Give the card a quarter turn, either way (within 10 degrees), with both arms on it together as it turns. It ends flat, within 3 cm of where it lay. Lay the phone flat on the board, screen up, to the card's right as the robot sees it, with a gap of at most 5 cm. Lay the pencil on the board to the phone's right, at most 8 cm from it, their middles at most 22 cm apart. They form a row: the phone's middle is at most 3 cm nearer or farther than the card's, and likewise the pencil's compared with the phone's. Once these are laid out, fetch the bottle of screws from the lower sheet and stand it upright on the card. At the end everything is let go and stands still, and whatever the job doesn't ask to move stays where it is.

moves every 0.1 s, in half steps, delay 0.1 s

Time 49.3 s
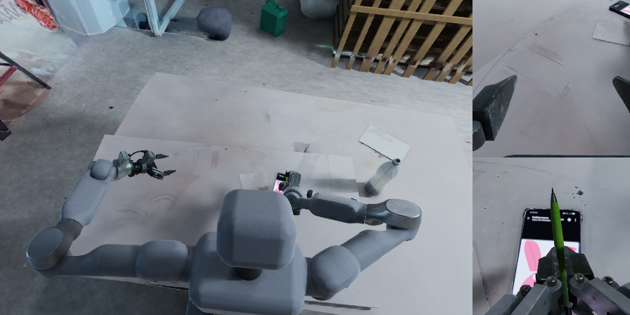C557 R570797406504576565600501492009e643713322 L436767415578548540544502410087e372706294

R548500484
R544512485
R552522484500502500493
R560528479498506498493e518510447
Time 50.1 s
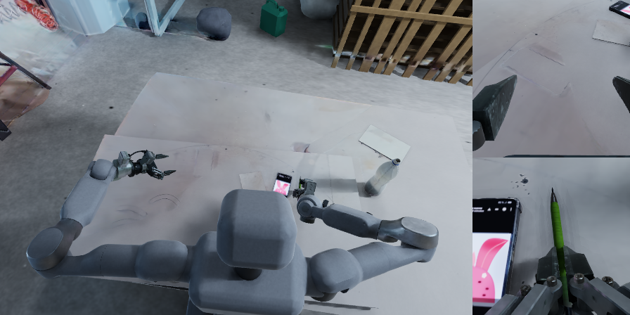C557 R584805401507576565599501488008e648714309 L436767415578548540544502410087e372706294

R502512500500500500519
R502506500500500500519
R502502500500500500516
R502502500500500500506
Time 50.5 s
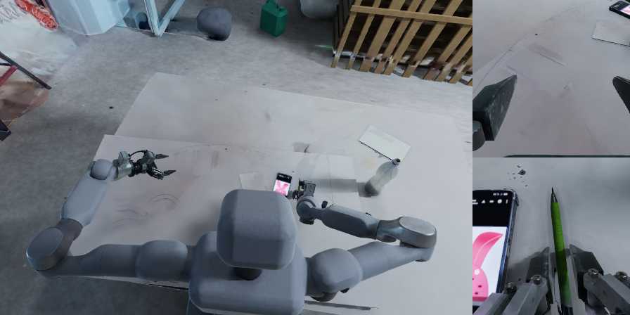C557 R584807401507576564599501489023e648715309 L436767415578548540544502410087e372706294

hold
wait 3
R500476500
R500452500
R497436504
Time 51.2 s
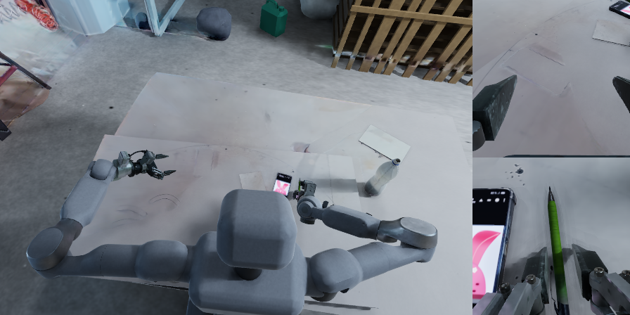C557 R585804400507577563599501488026e649714308 L436767415578548540544502410087e372706294

R497436506
R497460504
R497480506
R498494500
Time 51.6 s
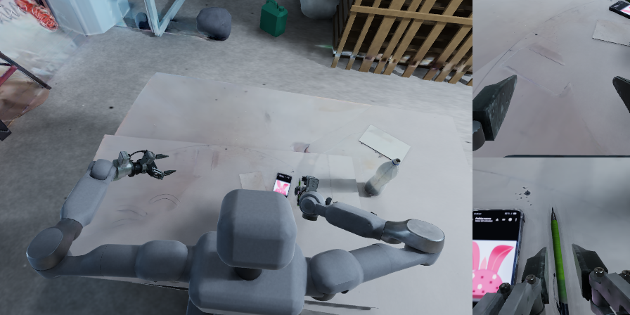C557 R584797401507576564599501488026e650711306 L436767415578548540544502410087e372706294

R498496500
R498496500
R498496502
R498496502
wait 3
R522496499506504497505
R546494498511508495505
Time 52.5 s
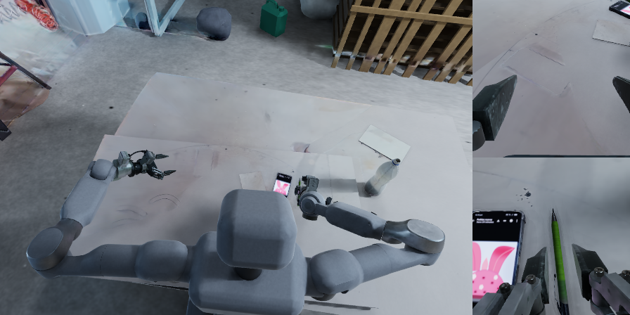C557 R585795402507575565599501488027e650711305 L436767415578548540544502410087e372706294

R567498490511512493511
R573500487511512493509
R571498489511512493506
R571500487511512495510
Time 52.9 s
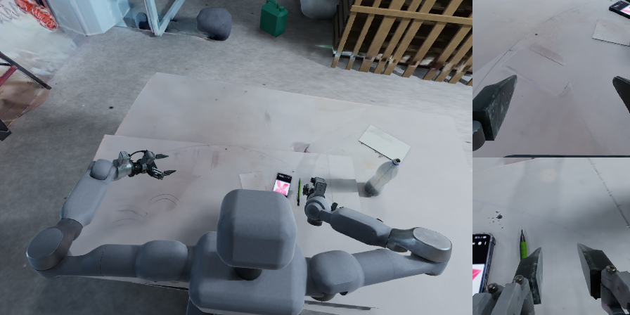C557 R599793401517567572598497479037e652710296 L436767415578548540544502410087e372706294

R573500489513512494509
R575502489513512492506
R575502489511512493510
R575500489511512493509
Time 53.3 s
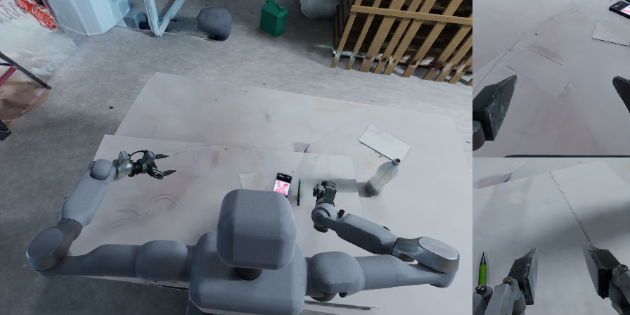C557 R611791401525559577596496472046e653709290 L436767415578548540544502410087e372706294

R577498491513512492507
R577500491513512492510
R579502490513514492509
R575500491513512492506
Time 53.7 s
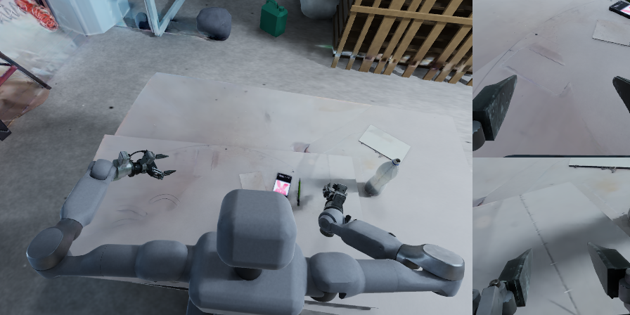C557 R626790400534549580593494464058e653708284 L436767415578548540544502410087e372706294

R577500489511512493510
R579500488511512493509
R577498491513512492506
R577500491513512492510
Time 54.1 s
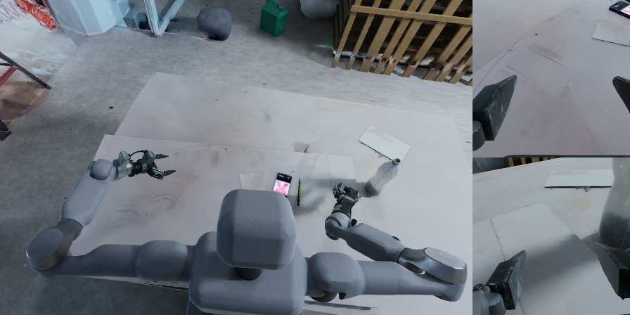C557 R642788399544537582589495454069e653707281 L436767415578548540544502410087e372706294

R577500491513512492509
R577498491513512490507
R571498491511512491510
R562502493509510493508
